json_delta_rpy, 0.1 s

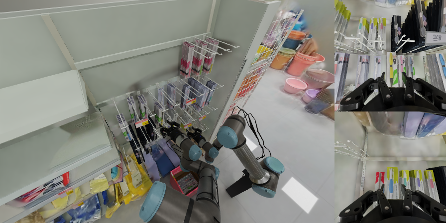R 572 -97 676, 98 -1 -18, 1 100 0, 57. L 563 170 945, 98 10 -17, -10 99 0, 57. Camera 70 433 1690, 58 -34 -74, -50 -86 0

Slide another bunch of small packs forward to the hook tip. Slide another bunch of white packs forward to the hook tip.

{"right": {"position": {"x": -4.8, "y": 1.1, "z": 0.0}, "grip": 0.63}, "left": {"position": {"x": -4.4, "y": 1.3, "z": 0.0}, "rotation": {"roll": 0.0, "pitch": 0.1, "yaw": -0.2}, "grip": 0.64}}
